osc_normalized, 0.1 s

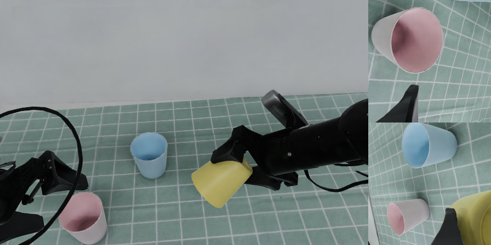R 326 -64 140, 26 67 -70, -14 -69 -71, 62. L 245 200 181, 33 -54 -77, 27 -73 63, 100. Camera 29 6 575, 68 2 -74, -1 -100 -3

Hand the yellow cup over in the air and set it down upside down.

[0.000, 0.002, -0.026, -0.071, -0.062, 0.062, -0.11, -0.015, 0.031, -0.025, 0.084, -0.049, -0.047, -0.99]
